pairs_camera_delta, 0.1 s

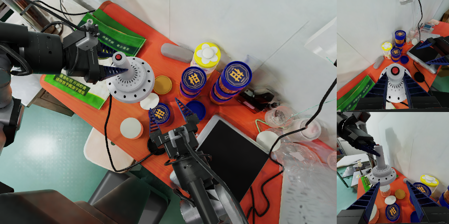R -12 -18 581, -40 -87 27, 91 -40 8, 78. L -123 -135 551, 82 -6 57, 19 97 -18, 38. Camera 885, 0 -18 -98

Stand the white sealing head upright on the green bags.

R: position x=+0 y=+0 z=+0 rotation rx=+0.1 ry=+0.0 rz=+0.0 grip=+1 | L: position x=-25 y=-15 z=+11 rotation rx=-0.1 ry=-0.6 rz=-3.4 grip=-38
